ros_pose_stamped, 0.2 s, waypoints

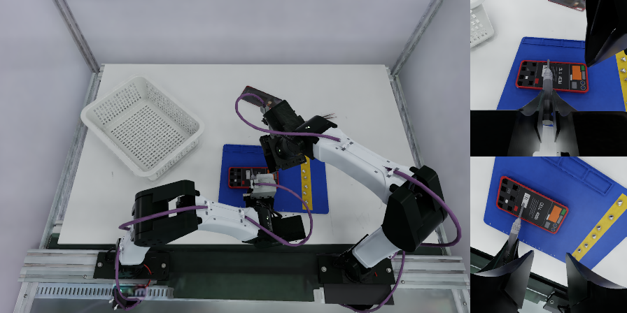R 260 -98 126, 33 19 -93, 39 -92 -5, 52. L 213 -30 80, 97 10 -22, 10 -99 -1, 14. Camera -157 15 946, 48 1 -88, 2 -100 -1
right_pose: {position: {x: 0.2604, y: -0.0978, z: 0.1262}, orientation: {x: -0.963, y: -0.190, z: -0.181, w: 0.062}}
right_gripper: {position: 0.0517}
left_pose: {position: {x: 0.2132, y: -0.0300, z: 0.0800}, orientation: {x: -0.781, y: -0.036, z: -0.622, w: 0.038}}
left_gripper: {position: 0.0139}

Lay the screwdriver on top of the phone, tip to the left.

right_pose: {position: {x: 0.2568, y: -0.0806, z: 0.1249}, orientation: {x: -0.988, y: -0.109, z: -0.108, w: 0.021}}
left_pose: {position: {x: 0.2126, y: -0.0307, z: 0.0834}, orientation: {x: -0.783, y: -0.042, z: -0.620, w: 0.032}}
left_gripper: {position: 0.0000}
